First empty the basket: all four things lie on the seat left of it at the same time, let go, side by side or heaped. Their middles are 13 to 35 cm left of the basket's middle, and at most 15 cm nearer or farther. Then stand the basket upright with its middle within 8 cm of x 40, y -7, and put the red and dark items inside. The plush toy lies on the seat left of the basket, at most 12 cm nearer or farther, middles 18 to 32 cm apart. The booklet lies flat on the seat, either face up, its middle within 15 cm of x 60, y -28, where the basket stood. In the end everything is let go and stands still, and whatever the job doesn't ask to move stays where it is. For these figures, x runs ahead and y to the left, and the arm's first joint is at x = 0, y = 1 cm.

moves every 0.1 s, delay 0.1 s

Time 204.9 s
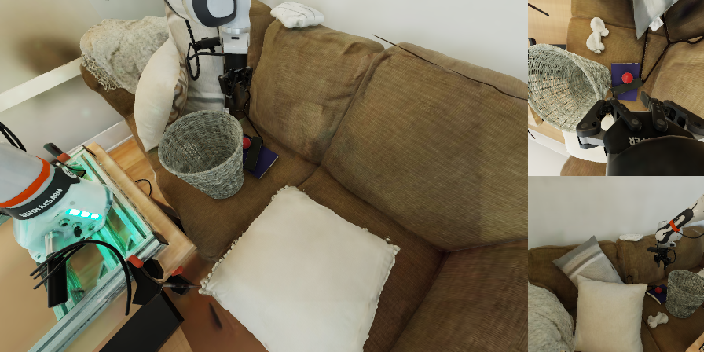C560 R463614397482597482560525576059e406476344

R506536504498490500500
R506539505498490500505
R506541505499490500505
R506544505499490500500
R506538504499491499500
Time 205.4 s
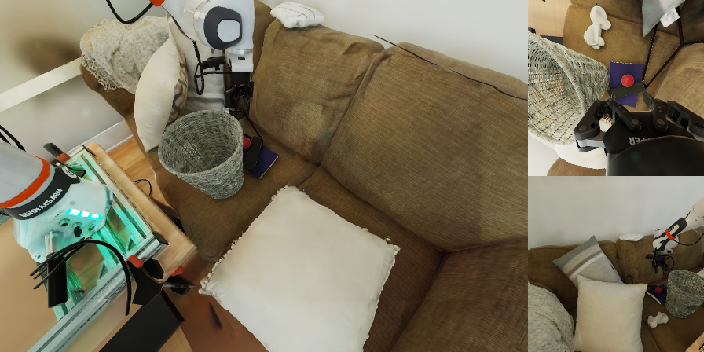C560 R462628397481596479553528580066e410485349

R507535504499492499505
R507530504499492499505
R507526504499492499500
R506522504499493499500
R506519504500493499500
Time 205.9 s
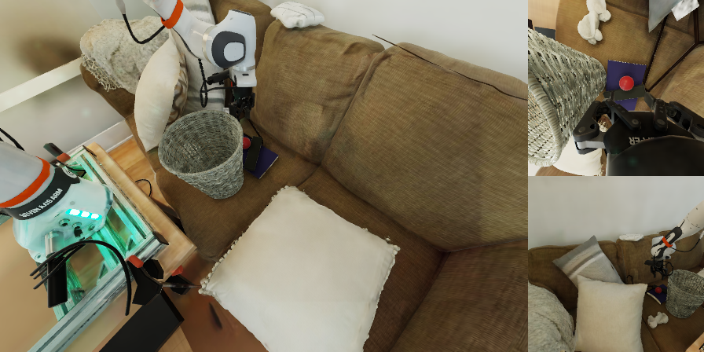C560 R462640397482596477548529583071e413493352

R506515504500494499500
R506513504500494499500
R506512504499494499500
R505511504499494499500
R505512504499495499500
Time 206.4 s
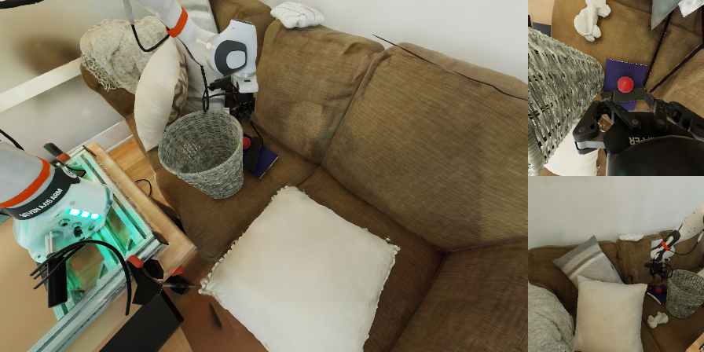C560 R462645397482596477545529584071e414497353

R505509503500495499500
R505507503500495498500
R505504503500496498500
R505502503499496499500
R505501503499496499500
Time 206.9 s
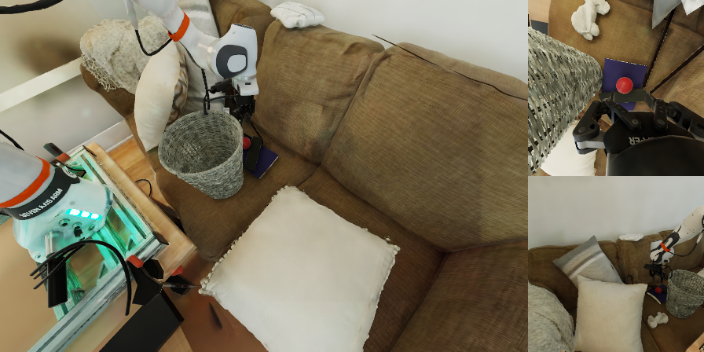C560 R463648397482596477545529585071e415499354

R505501502499496499500
R504501502499496499500
R504501501499496499500
R504501501499496499500
R504501501499496499500
R504501501499496499500
R504501501499496499500
R503501502499497499500
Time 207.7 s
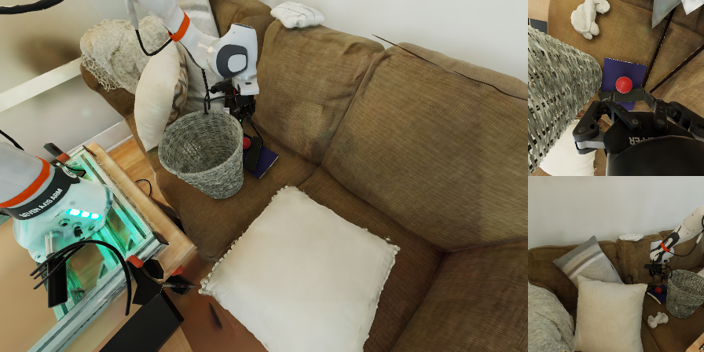C560 R463648397483596477544529585071e415500354

R502501502
hold
hold
hold
hold
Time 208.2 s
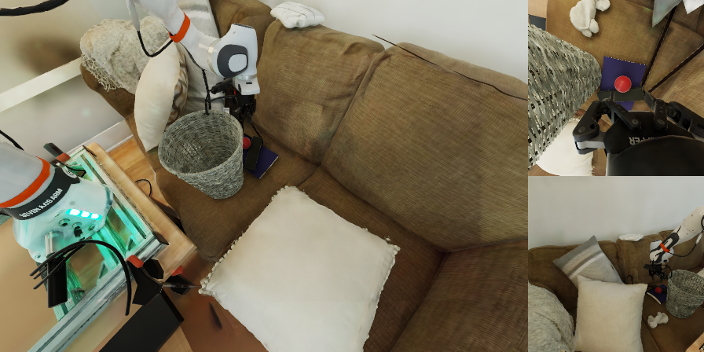C560 R464648398484596476542528586071e415500354

hold
R500499498
R501499497
R501499497
R497513493
R494527489
R492533488
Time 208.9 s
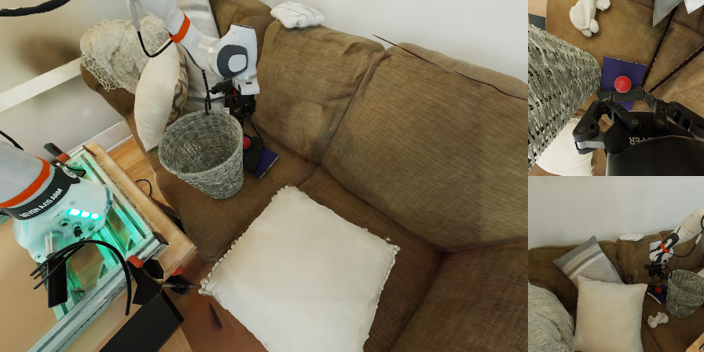C560 R463649398484596476542529586071e415501355

R493540488
R494543490
R496539492
R498535494
R501526497
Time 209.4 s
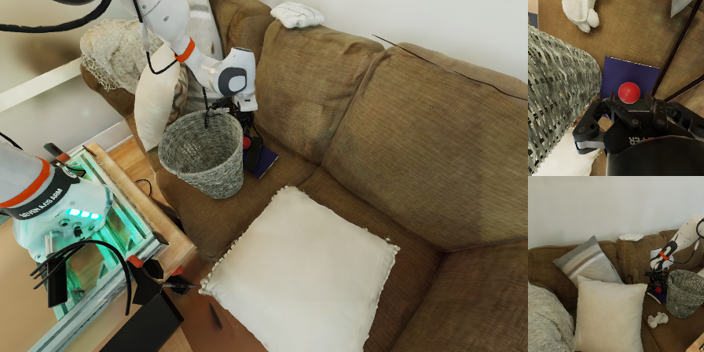C560 R459663392483595474541531586071e416509356

R502520499
R503511502502500498460
R503506503502500498460
R503502503502500499460
R503501503501500499460
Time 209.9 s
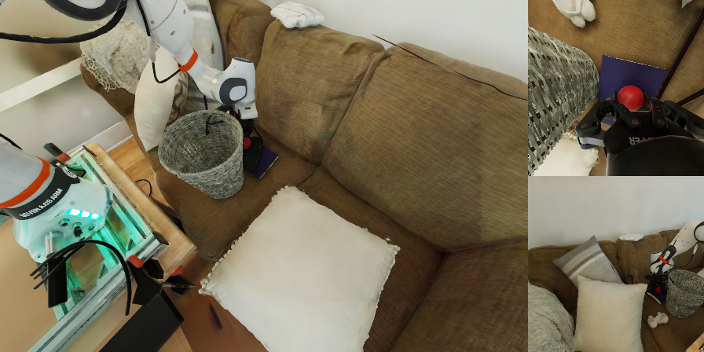C560 R459669391483595474541530586056e417514357

R503501502501500499460
R502501502501500499460
R502501501501500499460
R502501501
R502501501
R502501501
R502501501
R504484505
R507467509
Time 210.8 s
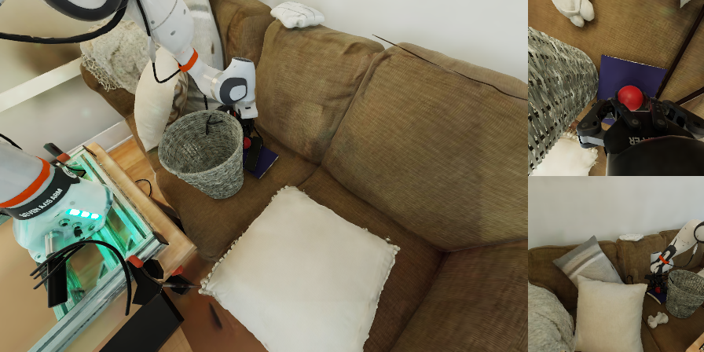C560 R459669392484595475541530586054e417513357

R508449511
R507436511
R502423505500503500490
R497417500501506500490
R492413494502508499490
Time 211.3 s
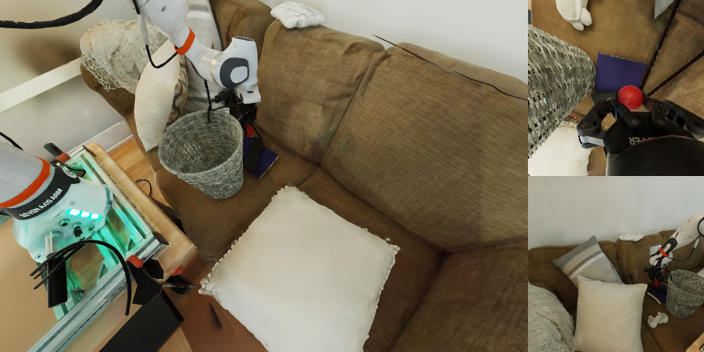C560 R465654398487597478542526587054e415504355

R488411490502510499490
R485411488503512500490
R483411487503513500490
R479413485503513500490
R476414483504513499490
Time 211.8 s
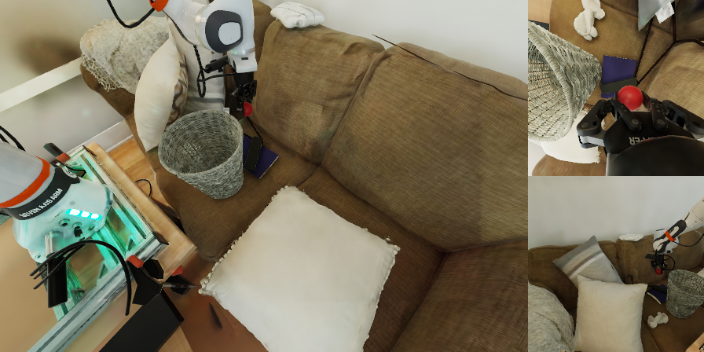C560 R468625400489598483550520584054e409483348

R467419477504514499490
R468442478503511500490
R461444473503512500490
R454446469504513499490
R447442465505514498490
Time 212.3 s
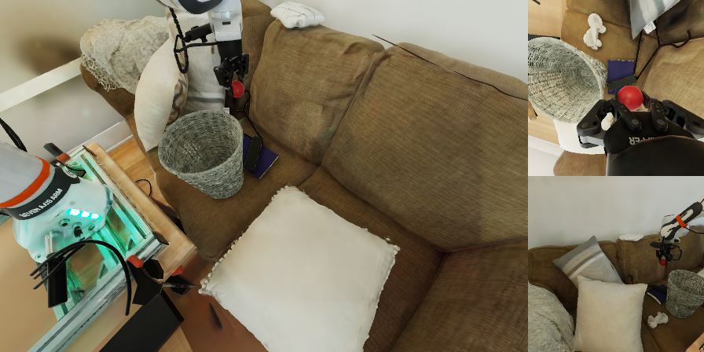C560 R463601396491599489559514579054e399465337

R455454471504512499490
R465468478504509499490
R476484485503506500490
R484495490502505500490
R488499494501505501490
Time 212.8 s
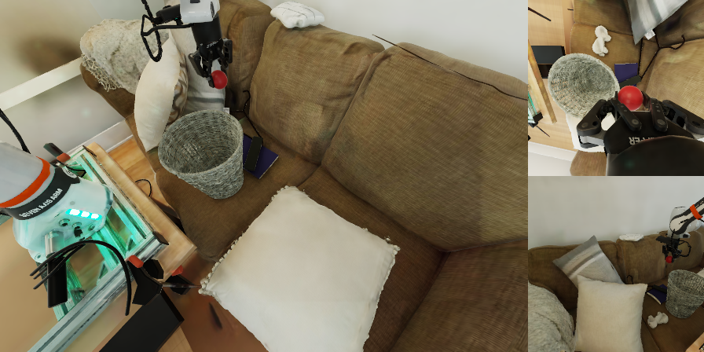C560 R454588389492599493565511575054e389455326

R490499496501504501490
R490498497501504501490
R491498497502504501490
R491498497502504501490
R491498497501504500490
R491498497501504500490
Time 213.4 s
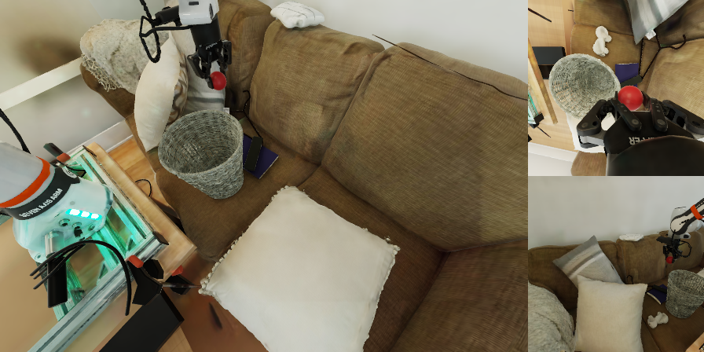C560 R453588389492599493566511575054e389454326

R491498497501504500490
R491498497501504500490
R491498497501504500490
R492498497501504500490
R492497497501503500490
R494496497
R495496498
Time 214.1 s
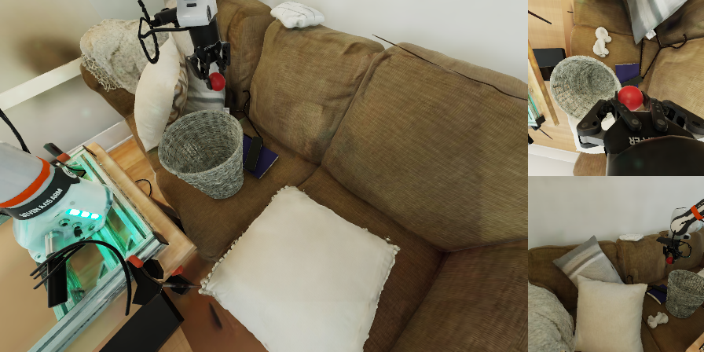C560 R452589389492599493567511574054e388454325

R496496498
R496497499
R497497499
R498498499
R498498499
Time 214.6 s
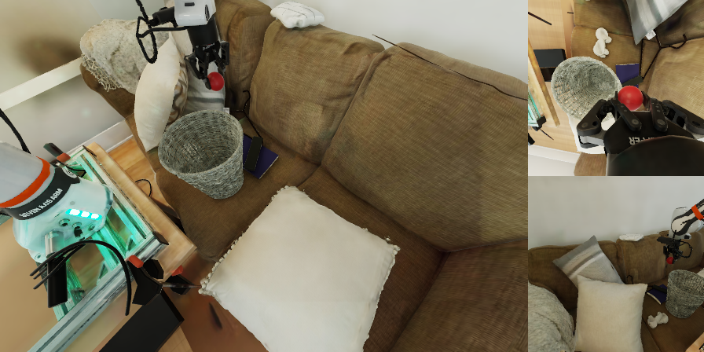C560 R452588388492599494568510573054e387453325

R498498499
R498498500
R498498500
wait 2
R491501487502496502490
R484503474503492503490
R478505463503488504490
R476504456504485504490
R475503454504484505490
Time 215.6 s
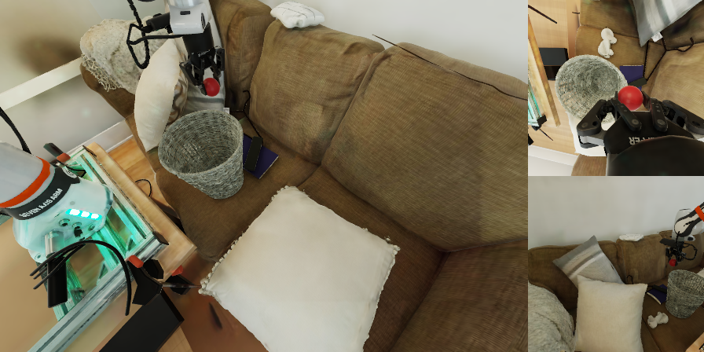C560 R447590382489599495563511577054e385452322

R475502453505483505490
R481500463504486503490
R481502463505486503490
R480504463505485504490
R478506459505483504490
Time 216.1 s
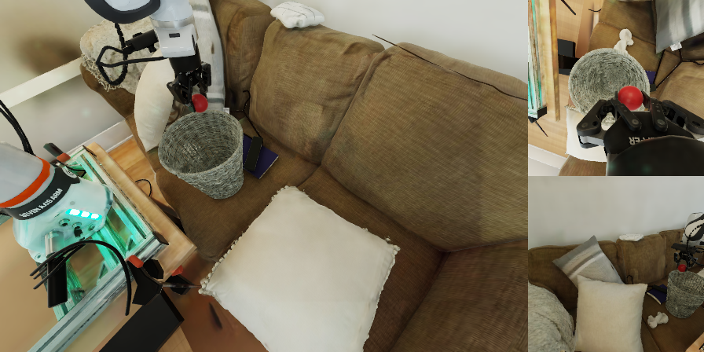C560 R439592368485599496549511586054e381448314

R483504466504486503490
R485511469504487503490
R486519471504487503490
R486526470504486503490
R490535475503489502490
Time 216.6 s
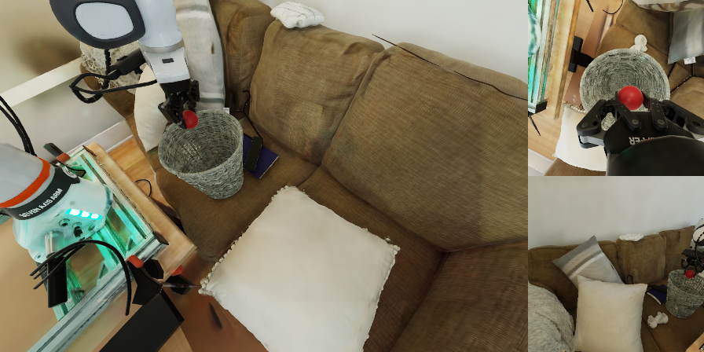C560 R431597356481598497535510593054e378447310

R495543482502492502490
R499549487501494501490
R502543492501495501490
R504545496500495501490
R504548499500495502490
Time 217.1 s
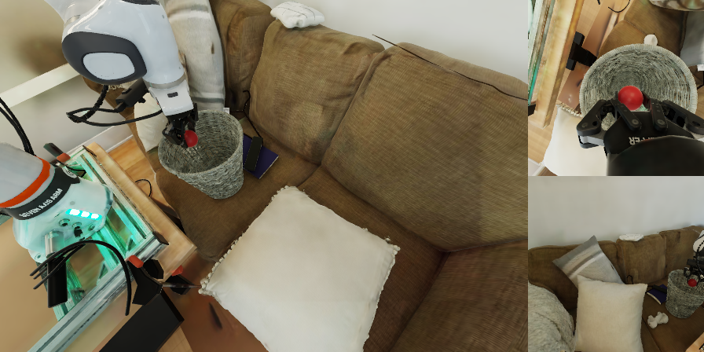C560 R427610349480598498529507595054e385450316

R506552502501496502490
R507545503501496502490
R508548504501496502490
R508551505501496502490
R507555506501496502490
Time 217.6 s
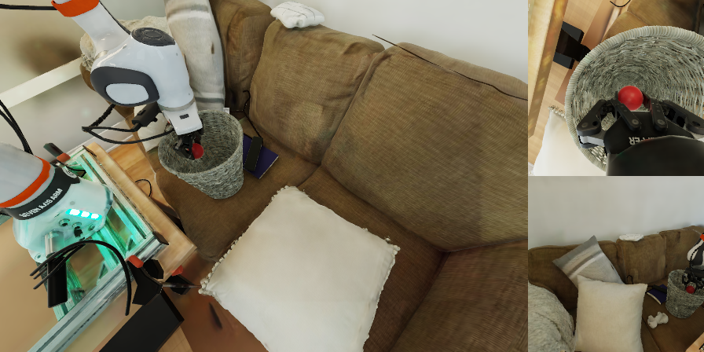C560 R427625348480598498528508596054e396458326

R506548506501497502490
R505550506502497503490
R505552507502497503490
R505556507503497502490
R504549507503497502490
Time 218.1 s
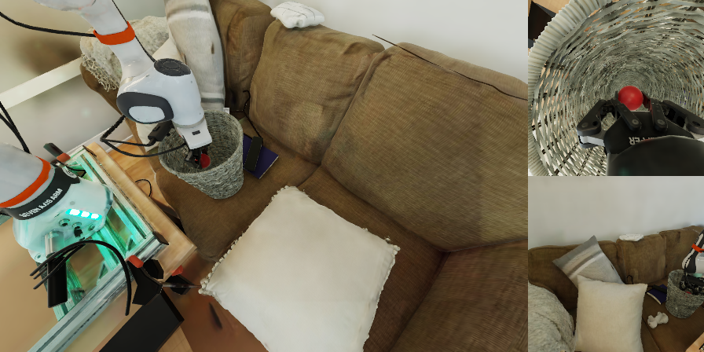C560 R428640348480598496526509596054e409470334

R503552507503497502490
R503554508503497502490
R503552509503498502490
R502550509503498502490
R502548509503498502490
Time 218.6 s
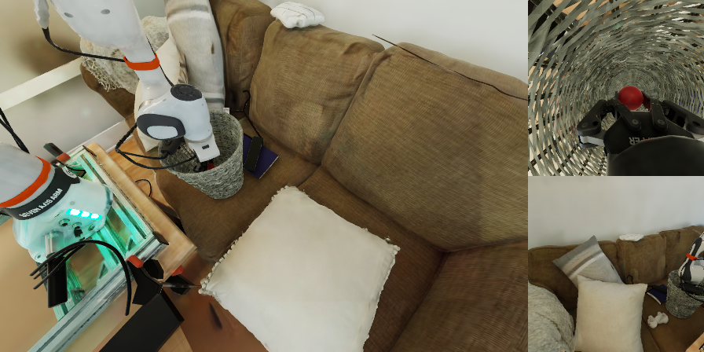C560 R428655347480598496525509596054e419484338

R502540509503498502490
R502534509503498502490
R502525509503498502514
R501518508503498502514
R501491508504498502514
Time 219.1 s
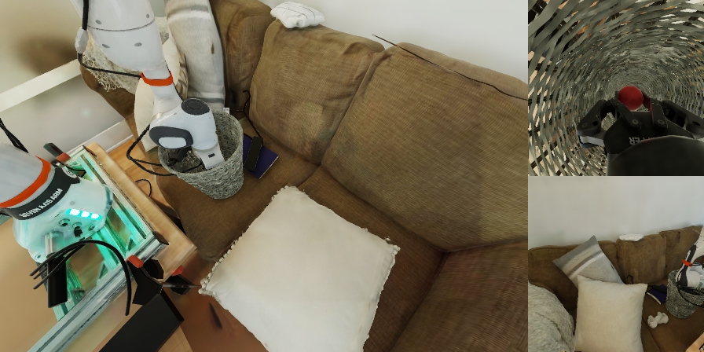C560 R428665348480598495525510596057e424493340

R500466507504498502506
R500441507503498502500
R497421506503498503500e457424479
R495409506501499503500
R493429503501499503500
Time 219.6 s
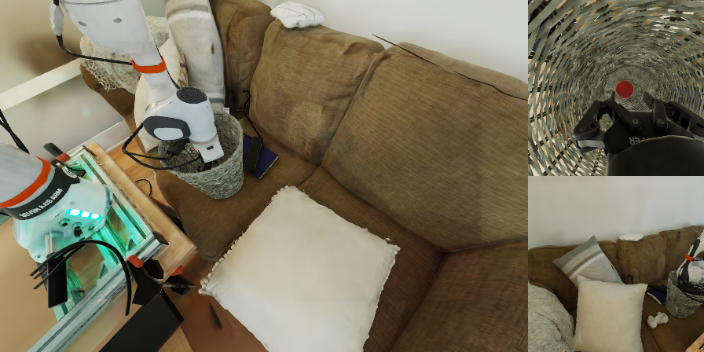C560 R431653350480598497525508596067e419483337

R490428504500499503500
R488428503499500503500
R491421503498501503500
R494416511498501502500
R495413518498501502500
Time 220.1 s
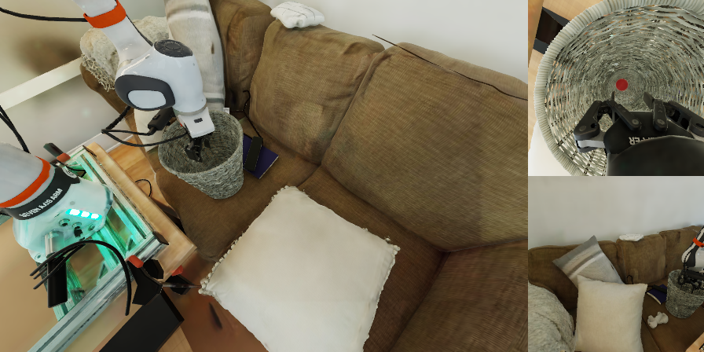C560 R431628352480598497525509596067e399462331

R499422532495504501492
R504431543493506501492
R508452547491507501483
R512471548490507501488
R515485545489507501491
